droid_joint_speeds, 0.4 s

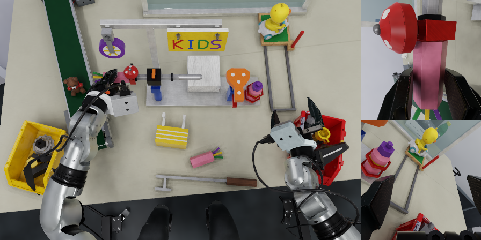R joints -6 -73 4 -27 35 29 -15, 357 -253 158, 99 2 -17, 13 -71 70, 81. L joints -58 53 -31 11 22 10 -39, 447 168 151, 84 -25 -47, -49 0 -87, 29. Camera 138 14 821, 28 0 -96, -2 -100 0

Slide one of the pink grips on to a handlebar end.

[0.00, 0.00, 0.00, 0.00, 0.00, 0.00, 0.00, 0.00, 0.01, -0.01, 0.00, -0.03, 0.03, 0.03, 0.00, 0.40]
